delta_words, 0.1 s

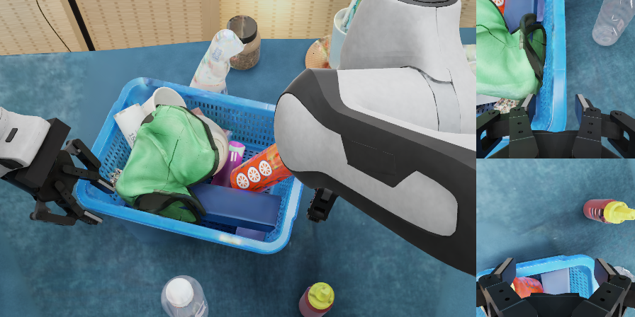R 123 602 255, -10 98 -16, -37 -18 -91, 85. L -224 675 267, 56 81 -15, -25 0 -97, 44. Camera 784, 0 89 46, 100 0 0

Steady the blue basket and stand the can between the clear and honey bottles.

R left 6 down 1 away 39 tipaway 1 ccw 5 tipleft 10 close 1 L up 1 near 2 tipaway 0 open 1
